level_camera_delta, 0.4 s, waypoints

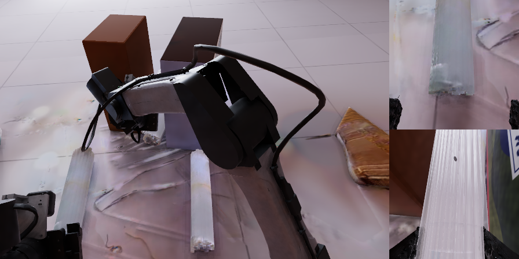R -146 490 583, 7 68 73, 100 0 -9, 47. L -279 503 251, -9 72 69, 99 -1 14, 90. Camera 585, -2 67 74, 100 2 0

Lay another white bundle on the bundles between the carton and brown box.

R500516506500500498461 L500500500500500500501
